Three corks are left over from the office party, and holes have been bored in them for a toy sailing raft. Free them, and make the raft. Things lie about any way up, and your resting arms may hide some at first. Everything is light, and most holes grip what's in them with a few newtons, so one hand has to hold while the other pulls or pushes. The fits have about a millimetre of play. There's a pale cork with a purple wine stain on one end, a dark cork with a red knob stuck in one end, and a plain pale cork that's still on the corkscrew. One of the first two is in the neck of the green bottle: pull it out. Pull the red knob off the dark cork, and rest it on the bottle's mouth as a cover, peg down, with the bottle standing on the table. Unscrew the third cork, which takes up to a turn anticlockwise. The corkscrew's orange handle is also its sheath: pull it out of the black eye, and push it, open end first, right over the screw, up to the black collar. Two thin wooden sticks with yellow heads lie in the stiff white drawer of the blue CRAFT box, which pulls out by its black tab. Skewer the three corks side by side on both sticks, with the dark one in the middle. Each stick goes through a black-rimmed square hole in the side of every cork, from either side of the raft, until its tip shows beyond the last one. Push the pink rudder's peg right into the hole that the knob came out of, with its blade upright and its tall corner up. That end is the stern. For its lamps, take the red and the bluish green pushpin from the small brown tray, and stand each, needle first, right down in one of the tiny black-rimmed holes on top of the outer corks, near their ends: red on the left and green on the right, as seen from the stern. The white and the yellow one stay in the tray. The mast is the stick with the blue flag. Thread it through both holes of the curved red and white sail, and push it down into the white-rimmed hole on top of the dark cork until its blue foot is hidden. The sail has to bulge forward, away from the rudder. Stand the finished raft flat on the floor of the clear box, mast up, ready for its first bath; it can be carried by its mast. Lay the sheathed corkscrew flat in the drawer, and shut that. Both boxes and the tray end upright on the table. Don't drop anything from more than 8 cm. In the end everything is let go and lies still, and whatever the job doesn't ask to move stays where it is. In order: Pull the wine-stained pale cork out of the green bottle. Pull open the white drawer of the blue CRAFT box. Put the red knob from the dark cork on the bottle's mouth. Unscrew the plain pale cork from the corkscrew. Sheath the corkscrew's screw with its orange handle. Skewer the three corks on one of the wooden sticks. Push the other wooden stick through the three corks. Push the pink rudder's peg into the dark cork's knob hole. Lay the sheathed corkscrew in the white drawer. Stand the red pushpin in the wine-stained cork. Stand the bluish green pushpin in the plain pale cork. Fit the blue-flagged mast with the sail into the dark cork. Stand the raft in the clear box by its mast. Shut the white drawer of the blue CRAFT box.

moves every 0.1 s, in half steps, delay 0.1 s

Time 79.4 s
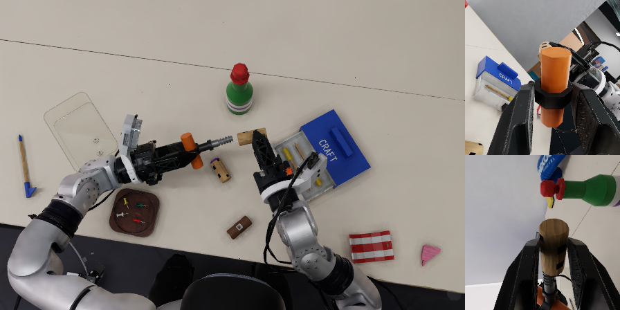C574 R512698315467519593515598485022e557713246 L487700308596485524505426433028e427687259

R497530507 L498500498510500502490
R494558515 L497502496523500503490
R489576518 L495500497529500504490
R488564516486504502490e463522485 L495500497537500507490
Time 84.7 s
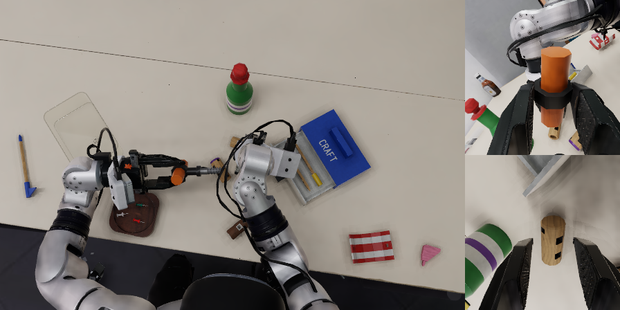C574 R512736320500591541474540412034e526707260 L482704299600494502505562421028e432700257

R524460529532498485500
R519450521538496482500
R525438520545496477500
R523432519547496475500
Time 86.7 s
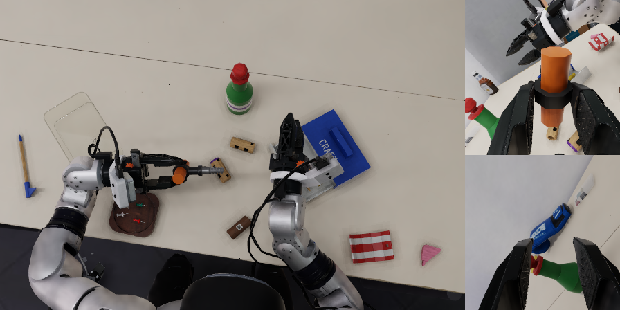C574 R530700323511500599543590495034e551716244 L483703299600496502504558419028e430697257

R491456481531474475500 L528506486475508510490
R493458481529474476500 L528506486475508510490
R489460479527474476505 L528504486475506508490
R489462477527472476505e536484481 L528504488475506510490
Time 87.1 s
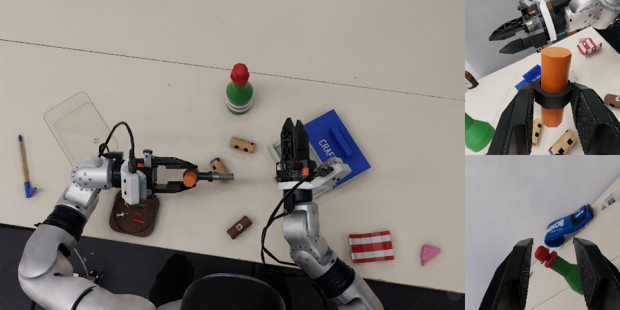C574 R529695320494484599557580516035e559714240 L487704297600502498497546411028e428693258

R488464475525472476500 L528504488475506510490
R490466475525470476500 L528504488475506510490
R490468473522470474500 L526502486475506510490
R490472471520470475500 L525502488475506510490
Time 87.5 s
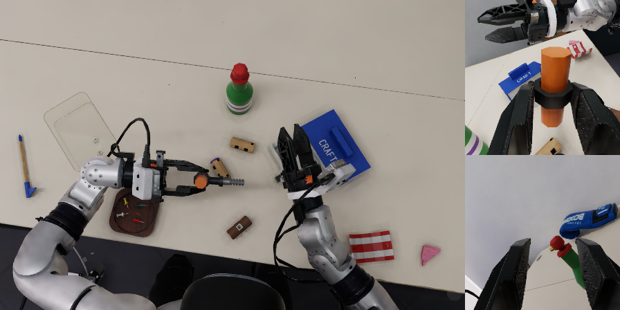C574 R526692316473475593565567537038e566710236 L492704295600507494492533406028e427690259

R490474471519468477500 L525502488475506510490
R490478471517466477500 L527502488477506509490
R489482469515466478500 L526502486477506509490
R491486469513466478500 L526502486475506510490
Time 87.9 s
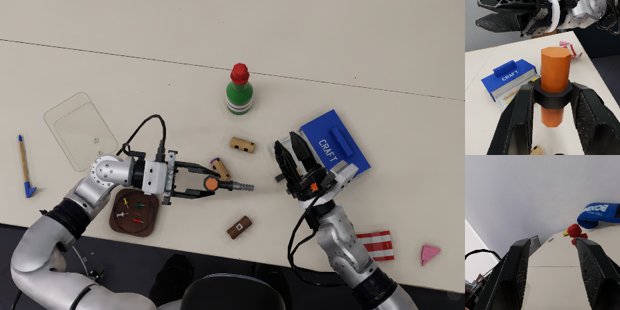C574 R523691311451474583565552555038e573704234 L496705294599512489487519403028e428688260

R493490467511466478500 L525502488475506510490
R493492469509466476500 L525502488475506510490
R493494467507464479500 L525502488475506510490
R493496469507464479500 L526502486475506508490
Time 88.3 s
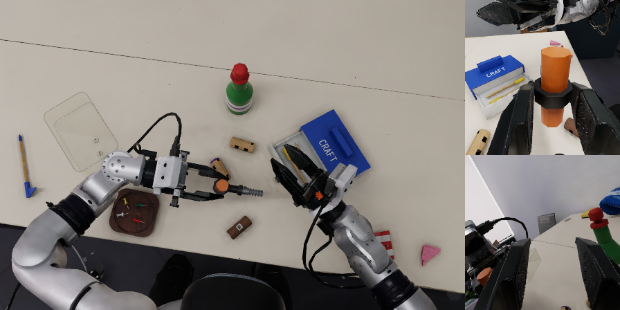C574 R521692304430480569558540570038e577697233 L500705292597516484483504401028e428686263

R497496466505464479500 L526502484475506508490
R499496466503464479500 L526500486475506510490
R499500464499462480500 L526500486475508510490
R499500466497464482500 L526502486477508509490
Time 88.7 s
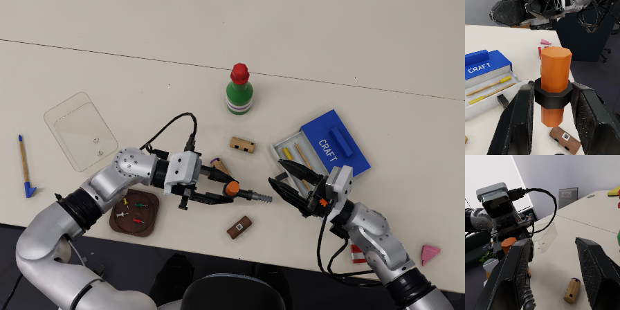C574 R519695297414491551545533583038e580691233 L504705290596519479481489402028e430685265

R503498479498476488500 L519502489484506504490
R503496481497480490500 L515500492486504504490
R504496483497482490500 L515498492486504504490
R504496483497482490500 L515498492486504504490
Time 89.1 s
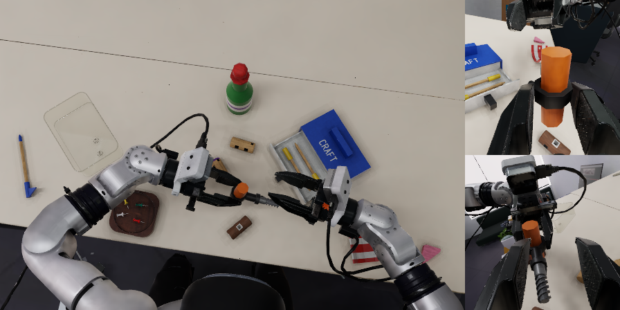C574 R519698292407501535534534588038e581687234 L507706289595520475479479404028e432685268

R504494487499486494500 L511498492490504503490
R502492490501488494500 L511498494490504503490
R503494491501488494500 L513496494490504503490
R503494491501488494500 L515498494488504504490
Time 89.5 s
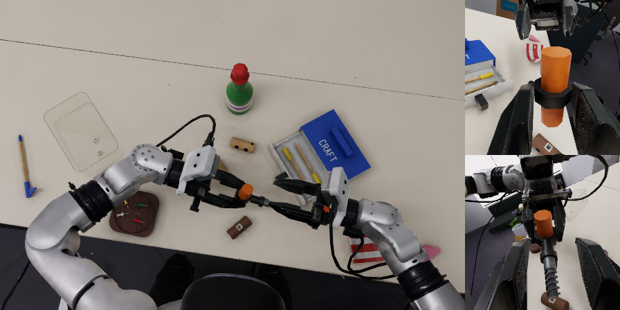C574 R518699289404506526526536589038e581686235 L509706288594521472478472406028e433685269

R503496493501490494500 L513498494488502504490
R501492496503494495500 L512498496492502503490
R502488502 L506496497
R503484506 L504496497
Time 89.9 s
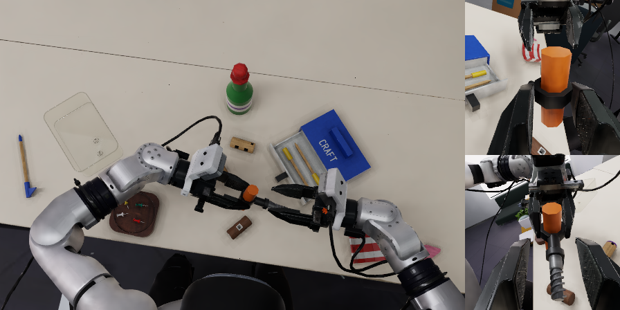C574 R518701287403509520523538590038e581685236 L511706287593522470479466408028e435685271

R503484506 L502496500
R503482506 L502496500
R503484506 L504496499
R503488504 L502496500
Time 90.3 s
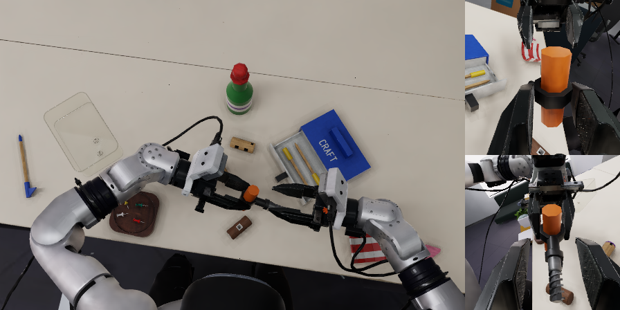C574 R518700287403510520523536590038e581685236 L511706287593522470478465409028e435685271

R502494502 L502496500
hold
hold
hold
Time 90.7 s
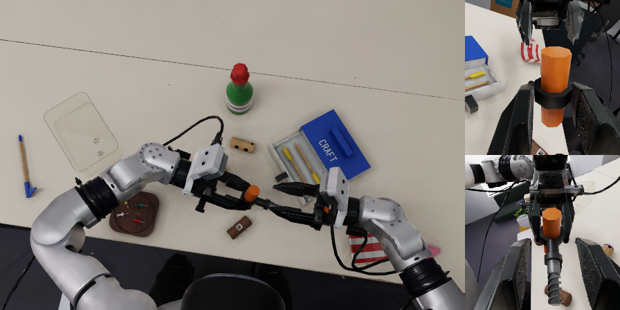C574 R519699287403510520523535591038e581685236 L511705287593522469478466409028e435685271

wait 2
R484500502
R470502504
R466504503498498502500
R470508502
R476508502
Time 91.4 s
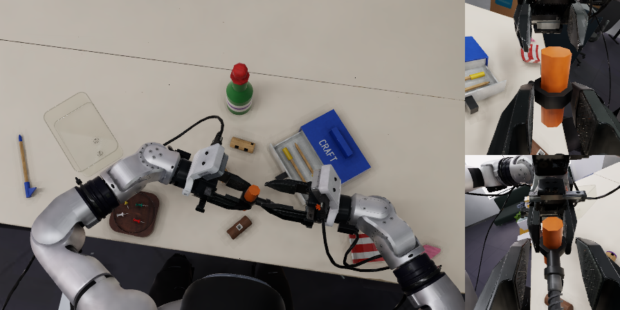C574 R514699288402508521522535591038e580686238 L511705287593522469478466409028e435685271

R480510501
R480508499
R480508499502498500500
R482506499
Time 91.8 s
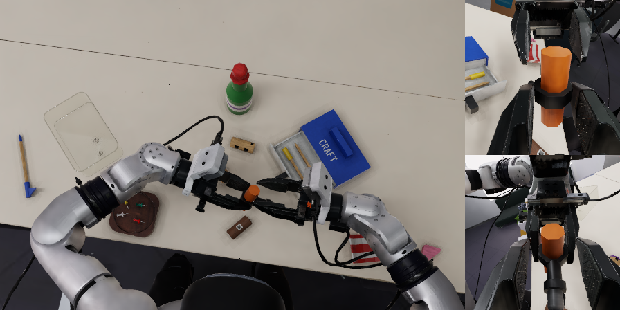C574 R511699289402507520522536591038e579688240 L511705287593522469478466409028e435685271

R486506500
R488504500
R491506497500498498462
R493506497500498498462
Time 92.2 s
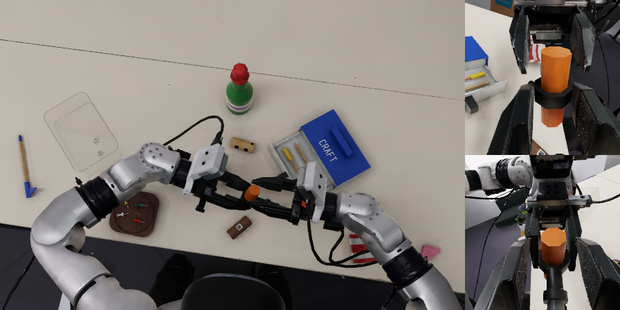C574 R509699289402507520521535591032e579689241 L511705287593522469478466409028e435685271

R495506497500498498475
R495504497500498498482
R495504497500498498482
R495504497500498498482
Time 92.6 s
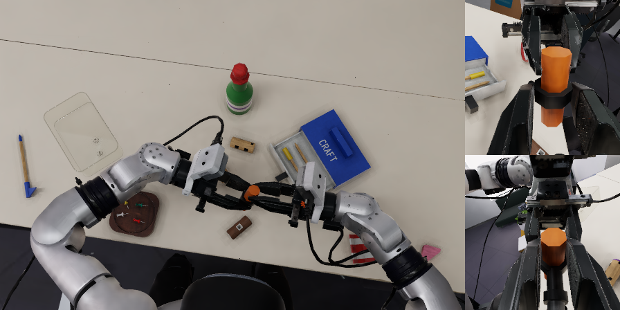C574 R509699289402507520521536591018e579689241 L511705287593522469478466409028e435685271

R497504496
R497502496
R498502498
hold
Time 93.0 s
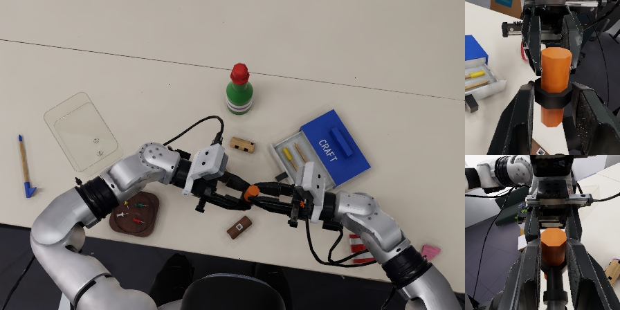C574 R509700289402508520521535591018e579689241 L511706287592522469478466409028e435685271

hold
R505486503
R509472509
R514460512
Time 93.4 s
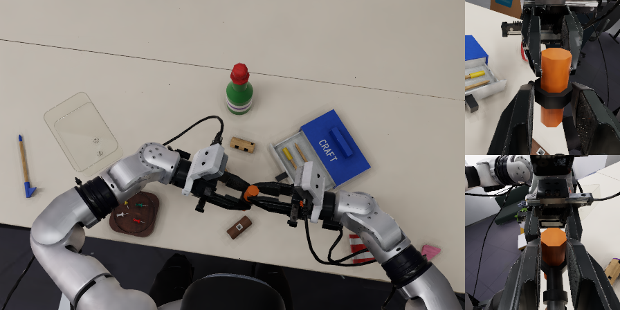C574 R509699289402510519521535591018e579689242 L511705287593522469478466409028e435685271

R517448518
R517442520503504506490 L496508501
R517442522503504506490 L496510501
R513458516503504504490 L496508501
